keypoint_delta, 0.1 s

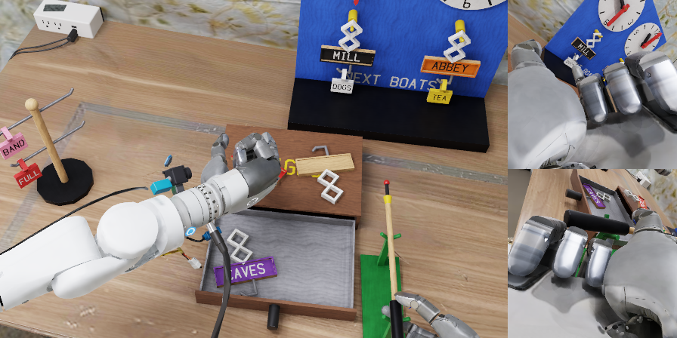R 199 782 346, -79 -15 59, 18 -98 -1, 37, tips -46 -137 234, -43 -185 235, -15 -140 134, 6 -140 130, 26 -146 123. L -15 712 602, -5 1 100, 100 0 5, 52, tips -46 140 226, -46 204 228, -16 156 126, 5 157 121, 24 162 112. Camera 883, 0 80 60, 100 0 0

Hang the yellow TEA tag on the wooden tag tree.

R501500500506471499494534500t506490497i504514496r500500500 L500500500505500500496500500t500500500i500499500
